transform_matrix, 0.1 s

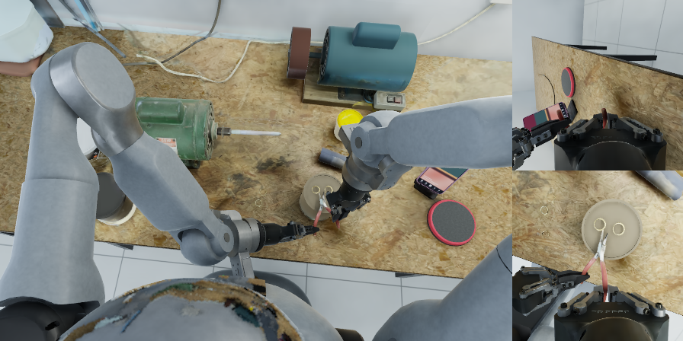R 264 -191 150, -25 4 -97, 31 -94 -12, 8. L 242 -153 100, 24 -80 -55, -8 55 -83, 9. Camera 78 -23 941, 34 3 -94, 10 -99 0
right matrix: 0.918 0.313 -0.245 0.264 0.332 -0.942 0.041 -0.191 -0.218 -0.119 -0.969 0.150; gripper: 0.008
left matrix: -0.968 -0.084 0.239 0.242 -0.245 0.546 -0.802 -0.153 -0.063 -0.834 -0.548 0.100; gripper: 0.009

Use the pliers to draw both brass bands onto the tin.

right matrix: 0.920 0.307 -0.244 0.260 0.328 -0.944 0.048 -0.191 -0.215 -0.124 -0.969 0.151; gripper: 0.000
left matrix: -0.966 -0.095 0.240 0.235 -0.251 0.563 -0.788 -0.148 -0.060 -0.821 -0.567 0.093; gripper: 0.000
